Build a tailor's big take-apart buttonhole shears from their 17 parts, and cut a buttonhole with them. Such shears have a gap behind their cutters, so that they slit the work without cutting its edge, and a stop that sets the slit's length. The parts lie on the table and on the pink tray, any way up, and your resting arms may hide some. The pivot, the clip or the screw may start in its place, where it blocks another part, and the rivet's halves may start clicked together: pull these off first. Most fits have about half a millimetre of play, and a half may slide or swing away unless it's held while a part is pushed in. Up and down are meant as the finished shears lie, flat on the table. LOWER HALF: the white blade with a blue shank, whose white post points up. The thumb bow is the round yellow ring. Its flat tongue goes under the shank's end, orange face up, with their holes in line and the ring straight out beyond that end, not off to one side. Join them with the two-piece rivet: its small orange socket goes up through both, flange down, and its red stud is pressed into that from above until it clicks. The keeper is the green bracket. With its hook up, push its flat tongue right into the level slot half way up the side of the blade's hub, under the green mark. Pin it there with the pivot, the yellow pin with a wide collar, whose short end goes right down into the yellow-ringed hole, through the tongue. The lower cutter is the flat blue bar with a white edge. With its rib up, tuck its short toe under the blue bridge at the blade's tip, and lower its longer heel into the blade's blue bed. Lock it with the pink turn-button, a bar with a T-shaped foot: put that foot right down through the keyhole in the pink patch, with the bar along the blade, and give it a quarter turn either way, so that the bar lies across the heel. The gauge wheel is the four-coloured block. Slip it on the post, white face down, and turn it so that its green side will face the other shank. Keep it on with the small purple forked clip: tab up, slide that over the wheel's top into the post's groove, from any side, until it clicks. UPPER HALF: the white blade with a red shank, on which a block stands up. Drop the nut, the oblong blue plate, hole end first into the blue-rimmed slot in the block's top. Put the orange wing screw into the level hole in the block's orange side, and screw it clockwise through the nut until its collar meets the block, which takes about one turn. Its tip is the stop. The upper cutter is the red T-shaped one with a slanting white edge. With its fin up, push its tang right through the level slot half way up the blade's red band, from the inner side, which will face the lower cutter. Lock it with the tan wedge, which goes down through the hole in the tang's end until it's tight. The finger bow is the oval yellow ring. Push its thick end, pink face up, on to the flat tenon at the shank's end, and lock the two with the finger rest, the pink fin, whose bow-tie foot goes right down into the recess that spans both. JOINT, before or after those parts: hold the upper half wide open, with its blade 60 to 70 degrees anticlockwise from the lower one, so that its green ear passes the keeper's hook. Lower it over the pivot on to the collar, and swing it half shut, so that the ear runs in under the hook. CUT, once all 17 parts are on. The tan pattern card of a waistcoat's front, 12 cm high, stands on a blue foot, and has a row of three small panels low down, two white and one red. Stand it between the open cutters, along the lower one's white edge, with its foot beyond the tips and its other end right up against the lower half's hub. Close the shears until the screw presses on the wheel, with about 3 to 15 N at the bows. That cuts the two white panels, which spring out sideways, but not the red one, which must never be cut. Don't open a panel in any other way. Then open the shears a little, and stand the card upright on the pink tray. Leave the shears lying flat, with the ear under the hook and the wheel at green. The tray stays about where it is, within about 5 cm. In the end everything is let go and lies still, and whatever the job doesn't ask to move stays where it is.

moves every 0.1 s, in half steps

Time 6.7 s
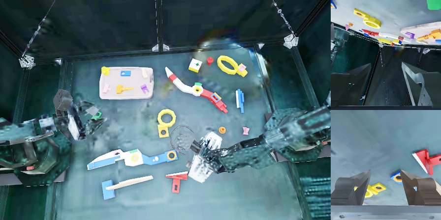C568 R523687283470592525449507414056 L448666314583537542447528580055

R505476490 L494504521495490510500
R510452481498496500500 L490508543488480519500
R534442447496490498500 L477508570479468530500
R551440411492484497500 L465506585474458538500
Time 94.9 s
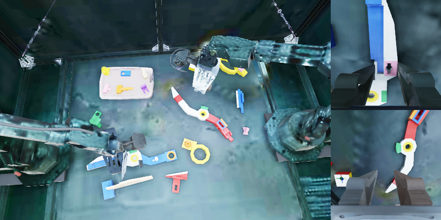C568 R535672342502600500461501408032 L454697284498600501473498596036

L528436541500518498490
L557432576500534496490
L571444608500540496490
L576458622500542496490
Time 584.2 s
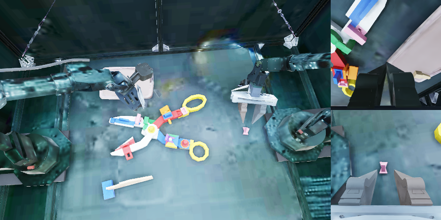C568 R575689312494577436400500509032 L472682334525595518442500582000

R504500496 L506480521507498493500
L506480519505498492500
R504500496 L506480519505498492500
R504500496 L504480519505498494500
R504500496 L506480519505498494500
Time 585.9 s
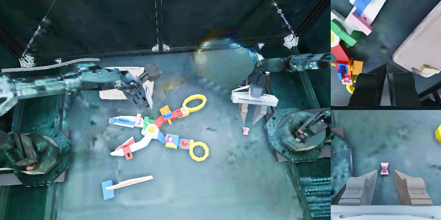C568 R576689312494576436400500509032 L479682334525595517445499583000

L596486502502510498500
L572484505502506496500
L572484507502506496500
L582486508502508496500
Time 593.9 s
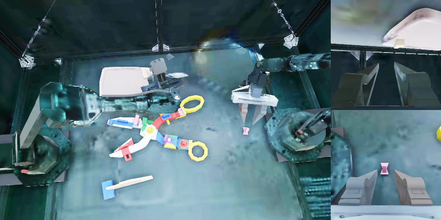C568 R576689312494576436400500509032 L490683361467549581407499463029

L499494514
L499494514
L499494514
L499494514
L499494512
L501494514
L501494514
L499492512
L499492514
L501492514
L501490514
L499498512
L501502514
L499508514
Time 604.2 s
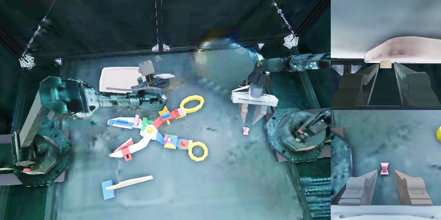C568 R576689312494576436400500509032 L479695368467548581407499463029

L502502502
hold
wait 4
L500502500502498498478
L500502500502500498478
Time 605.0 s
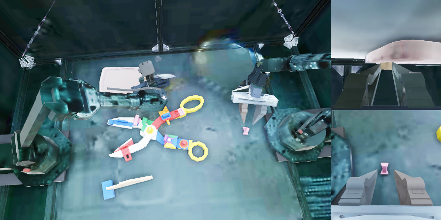C568 R576689312494576436400500509032 L479695368467548581407500463018

L500498500502500500489
L498500500500500500491
L498500498500500500491
L498500498500500500491
hold
hold
hold
hold
R498500502
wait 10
R499502486
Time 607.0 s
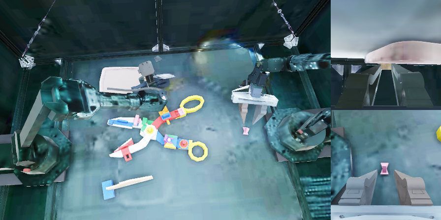C568 R576689312494576436400500510032 L479695368468548582407501463017

R501504474
R503506472
R506512479
R505518488
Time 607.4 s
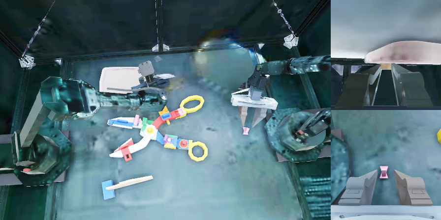C568 R575690309493577436401500510032 L479695368467548582407501463017

R507520491
R507520491
R507518491
R507518491
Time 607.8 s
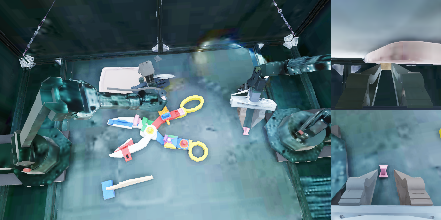C568 R575693309493577437401500510032 L479695368467548582407501463017

R507520491
R507516491
R507508491
R507504489
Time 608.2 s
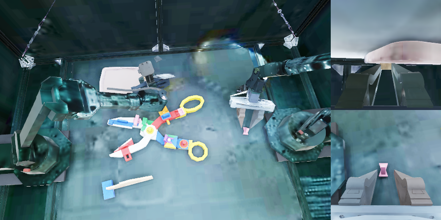C568 R575695309493577437401500510032 L479695368467548582407501463017

R507504489
R507504491
R507504491
R507502491
R507502491
R507502491
R507502491
R507502491
R507502491
R505502492
R503500494
hold
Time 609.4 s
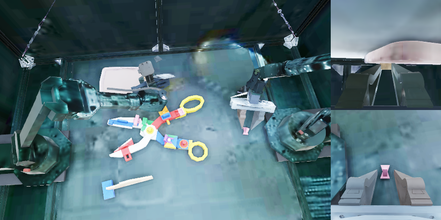C568 R576695308494577436400500510032 L479695368467548582407501463017

hold
hold
hold
R500500500500500500469
R500500500500500500469
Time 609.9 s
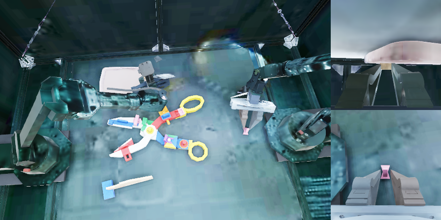C568 R576695308494576436400500510019 L479695368467548582407501463017

R500500500500500500482
R500500500500500500493
R500500500500500500493
R500500500500500500493
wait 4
R496474502502502500493 L500476496498504504490
R490450503504504500493 L499450492493506507490
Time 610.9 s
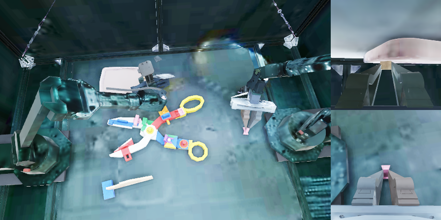C568 R576693308494576436401501511008 L478694368467548581407499463017

R446436517510524501493 L497438472476532534490
R402434530516544502494 L495438449462556556490
R368444537518556504493 L495450431455574568490
R355452541516562506494 L494460421453580570490
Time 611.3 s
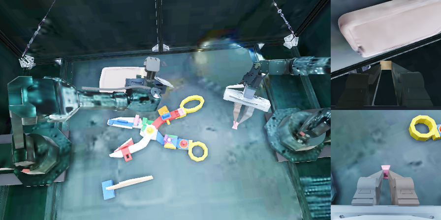C568 R564685311483581444405503532008 L476685360474556579407465494017

R349458543511564509494 L492468421455586570490
R345460544507566511494 L490472419459590568490
R345468544501568512494 L490474421463592565490
R344472546496568516494 L490476419467594563490
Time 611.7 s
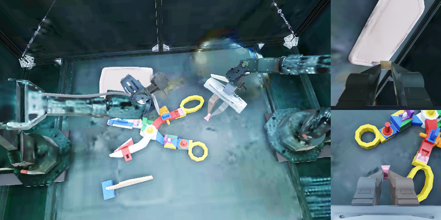C568 R539680317461583459426499567008 L473680346488568572445435552017

R351484545490568517494 L490478419472596559490
R357494544488566517494 L490480419476598556490
R402516532491546513494 L492482419481602552490
R442534520495524510494 L490484419483604551490
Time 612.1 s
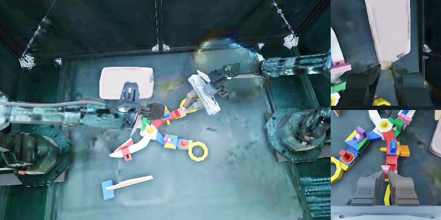C568 R516683323443577473457500590008 L470675330505578562524439575017

R472522515497512506494 L490486419487606549490
R485504512500506504494 L490486417491606545490
R489494509 L490488417496608542490
R491492505 L492488417498610538490
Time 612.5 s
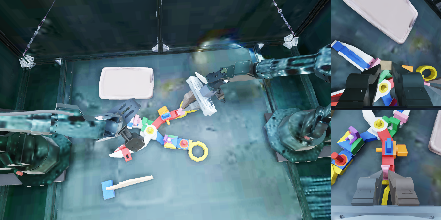C568 R514686324441576474460500592008 L467671316520584550582458539017

R491492507 L490490417502612534490
R493492507 L490490417507614531490
R493490507 L490494417511618529490
R491490505 L491494415513618526490
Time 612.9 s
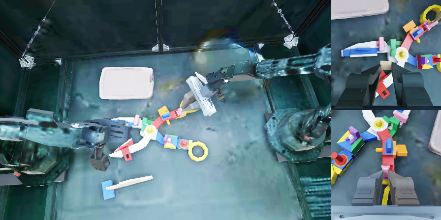C568 R514686324441576474460500592008 L464667304532587537594475477017

R493492507 L490498417520618520490
R493490507 L491502415522618516490
R493490507 L492514421525610513490
R493492507 L493526429525600509490
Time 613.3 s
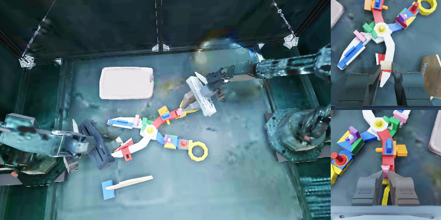C568 R514686324441576474460500592008 L462666291545587521554492416017

R491490507 L497544455516564506490
R493490507 L500558478506528505490
R493492507 L503548492502508504490
R493492507 L502530496502504504490
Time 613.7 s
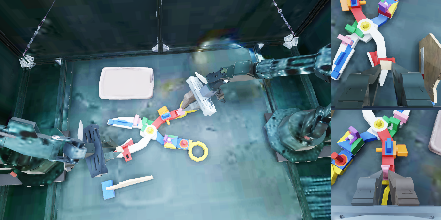C568 R514686324441576474460500592008 L461672285550586514529499404017

R493490507 L502518498
R493492507 L502516498
R493492507 L502516498
R493492507 L502514498
R493492505 L502516498
R493490507 L502516498
R493490507 L502514498
R493492505 L502514498
R491490505 L502514498
R493492505 L502514498
R493492507 L502514498
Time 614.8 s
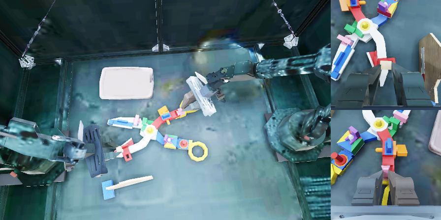C568 R514686324441576474460500592008 L461672285550586514528499404017

R491498505 L502514498
R489504507 L502510498
R489506507 L504504498
R491500507 L504504498
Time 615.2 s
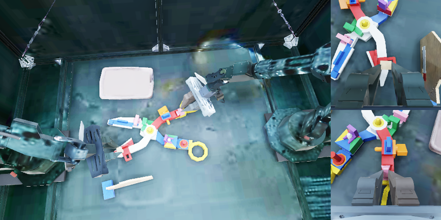C568 R514687324441576474460500592008 L461673285548586514528500404017

R491496505 L504502498
R493496505 L504502498
R493494505 L504502498
R493494505 L504502498
R493494505 L504502498
R493494505 L504502498
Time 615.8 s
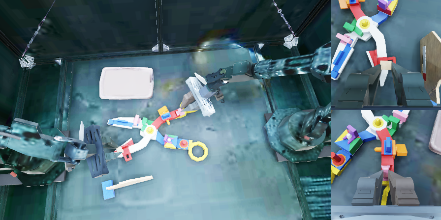C568 R513687324440576474460500592008 L461673285548586514528500404017

R493494505 L504502498
R493494505
R493494505
R496496504
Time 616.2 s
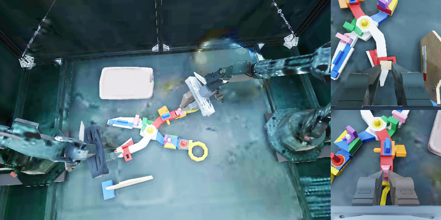C568 R513687325440576474460500592008 L461674285548587514528500404017

R496496502
hold
hold
hold
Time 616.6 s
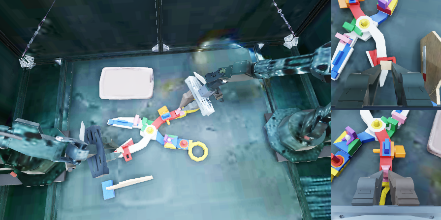C568 R513686325440576474460499592008 L462674285548587514528500404017

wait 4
R500502502
R502502500500502500493
R502508502
R504514500
R504514498
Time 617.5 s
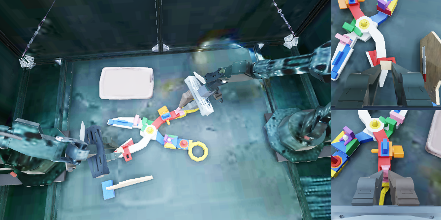C568 R512687326439575475461498592008 L462674285548587514528500404017

R506516499
R508522497
R510524499
R512522497
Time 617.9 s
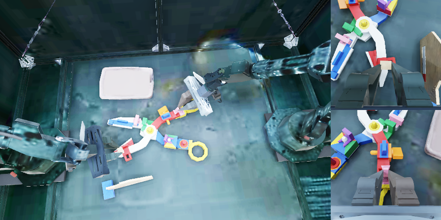C568 R511687326438574475461498592008 L462674285548587514528500404017

R514522497
R514520497
R514520497
R514520497
R516522498
R516522498
R514520497
R514520497
R514520497
R516522498
R516522498
R514520497
R514520497
R514520497
R516522498
R516522498
R521520496
R522518496
R527516495
R529516493
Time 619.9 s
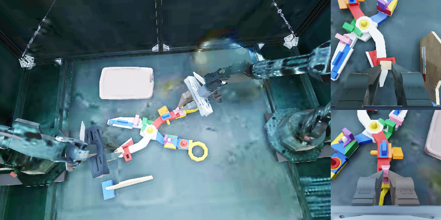C568 R511687326437574475461498592008 L462674285548587514528500404017

R527516495
R523514494
R521516494
R521516496
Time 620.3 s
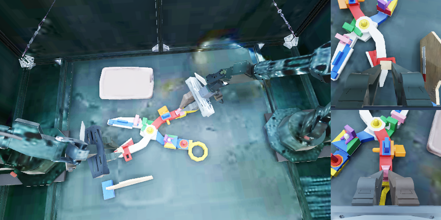C568 R513688325438575475461498592008 L462674285548587514528500404017

R518514498
R514510497
R514510497
R514510497
R516510500
R514510499
R514510497
R514510499
R514510499
R514510497
R514510497
R514510497
R514510497
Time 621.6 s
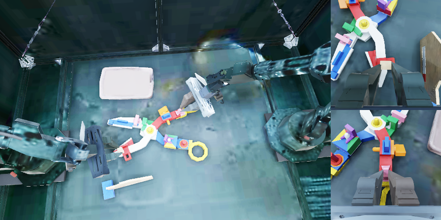C568 R513688325438575475461498592008 L462674285548587514528500404017

R512506499
R510508501
R508506501
R508506501
R508508501
R508508501
R508508501
R508508501
R508508501
R506506501
R506506501
R508508501
R506506501
R504508496500502498493
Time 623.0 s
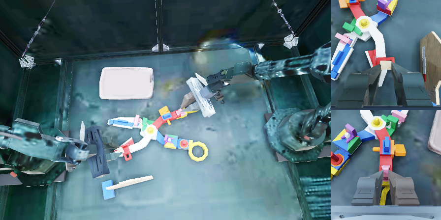C568 R514688325438575475461498592008 L462674285548587514528500404017

R503508490500504498493
R505508486500508498493
R510508483500510498493
R506504484500508500493
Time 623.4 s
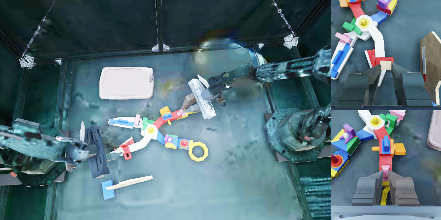C568 R515689324437575479466498594008 L462674285548587514528500404017

R506502483500508500493
R508502479498510500493
R506504481498506498493
R506506483498504498493
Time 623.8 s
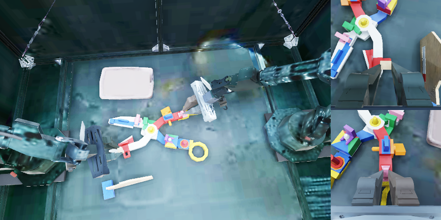C568 R515689323436575483471497596008 L462674285548587514528500404017

R506510483498504498493
R504508484
R504510484
R503508486
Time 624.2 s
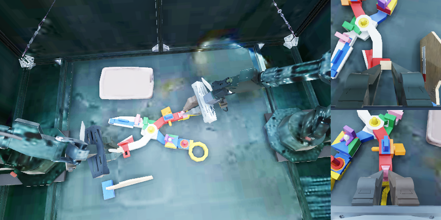C568 R516689323436575484473497596008 L462674285548587514528500404017

R503510486
R503510486
R501508486
R501508486
R501508486
R503510486
R503510486
R503510486
R503508486
R501508486
R503508488
R503510486
R501508488
R503508486 L502510502500498502490
R503508486 L504518502
R503508486 L504518502
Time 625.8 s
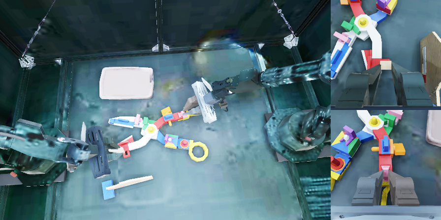C568 R516689323436575484474497596008 L463675285548587514528499404017

R503508486 L502518502
R503508486 L500522504500498504490
R503508486 L498524504
R503508486 L497524506
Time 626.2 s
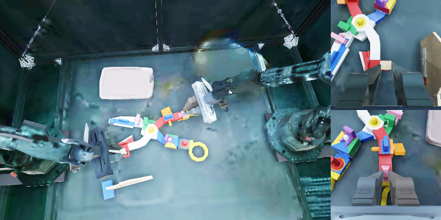C568 R516689323436575484474497596008 L464677285548587513528499404017

R503508486 L497526508501496506490
R503508486 L497526506501496506490
R503508486 L495520506
R503508486 L496510504
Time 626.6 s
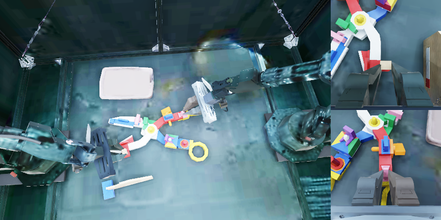C568 R516689323436575484474497596008 L464680285546588514529500404017

R503508486 L496506504
R503508486 L494508503
R503508486 L494506503
R503508486 L494506503
R503508486 L494508503
R503508488 L494506503
R503508488 L494506503
R503508486 L494506503
R503508488 L494508503
R503508488 L494506503
R503508486 L494506503
R503508488 L494506503
R503508486 L494506503
R503508488 L494506503
R503508486 L494506503
R503508488 L496506504
R503508486 L496506504
R503508488 L496504504
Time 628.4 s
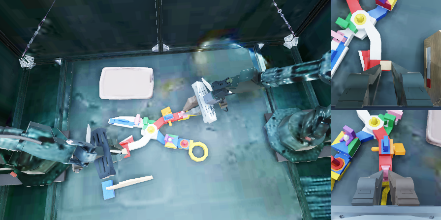C568 R516689323436575485474497596008 L464680285545588515530501404017

R503508488 L496504502
R503508486
R503508488
R503508488
R503508488
R503508488
R503508486
R503508488
R503508488
R503508488 L498500502
R503508488 L498506502
R503508488 L498514502
R503508488 L498518502
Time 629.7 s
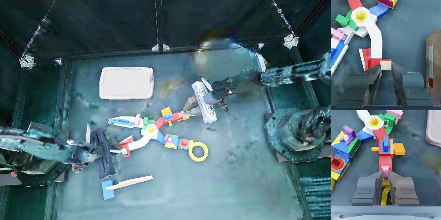C568 R516689323436575485474497596008 L463682286545588515530501405017

R503508486 L500516500
R503508488 L500516502
R503508488 L500518502
R503508488 L500518502
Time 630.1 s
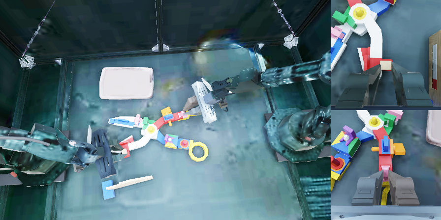C568 R516689323436575485474497596008 L463685286545588515530501405017

R503508488 L500516500
R503508488 L500510500
R503508488 L500510500
R503508488 L498514502
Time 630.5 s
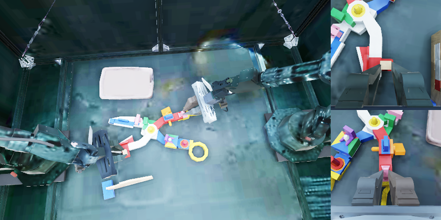C568 R516689322436575485474497596008 L463687286545588515530500405017

R503508488 L496512502
R503508488 L496508502
R503508488 L498506502
R503508488 L496506502
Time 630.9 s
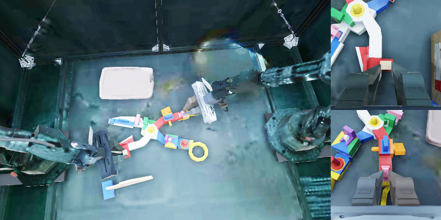C568 R516689322436575485474497596008 L463688286546587515530500404017

R503508488 L496506502
R503508488 L498504502
R503508488 L498504502
R503508488 L498504502
R503508488 L498504502
R503508488 L498504502
R503508488 L498504502
R503508488 L498504502
R503508488 L498504502
R503508488 L498504502
R503508488 L498504502
R503508488 L498504502
R503508488 L496508502
R503508488 L496510504
R503508488 L494512503
R503508488 L494510503
